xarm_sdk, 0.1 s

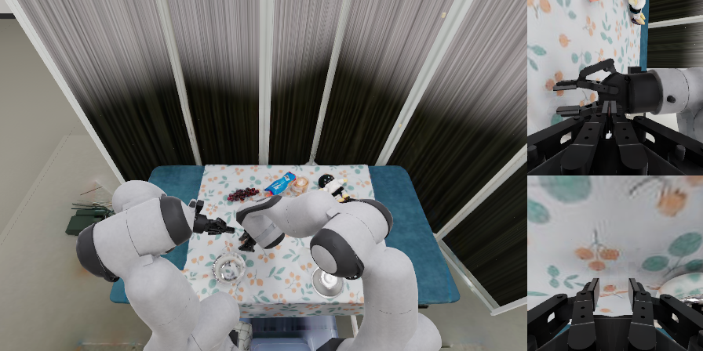R 396 190 37, -4 57 -82, -100 -7 1, 34. L 401 235 143, 7 -90 -43, 1 -43 90, 1. Camera -102 68 1150, 62 4 -78, 7 -100 1
right.set_servo_cartesian([396.1, 190.1, 36.8, 179.5, 34.6, -86.4])
right.set_gripper_position(341)
left.set_servo_cartesian([400.8, 234.8, 143.0, 115.3, -1.4, 3.6])
left.set_gripper_position(14)

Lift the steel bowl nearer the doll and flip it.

right.set_servo_cartesian([394.2, 177.2, 42.7, 179.5, 34.7, -85.5])
right.set_gripper_position(342)
left.set_servo_cartesian([394.3, 239.4, 155.5, 115.9, 0.1, 4.7])
left.set_gripper_position(0)
